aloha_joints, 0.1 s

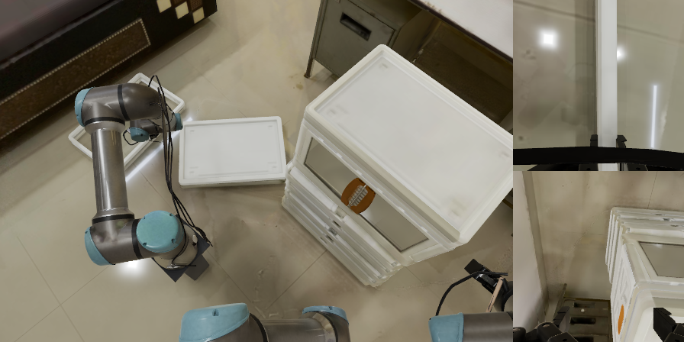R joints 44 -127 110 -96 -70 -41, 378 -371 837, 49 -1 -87, 1 100 0, 87. L joints 142 -13 81 -162 -86 47, 303 931 53, -1 10 -99, -8 99 10, 21. Camera -7 -60 1572, 31 27 -91, 66 -75 0
[2.473, -0.220, 1.410, -2.829, -1.501, 0.822, 0.24, 0.771, -2.210, 1.925, -1.673, -1.219, -0.714, 0.99]

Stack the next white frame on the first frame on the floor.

[2.475, -0.192, 1.386, -2.836, -1.502, 0.824, 0.00, 0.771, -2.210, 1.925, -1.673, -1.219, -0.714, 0.99]
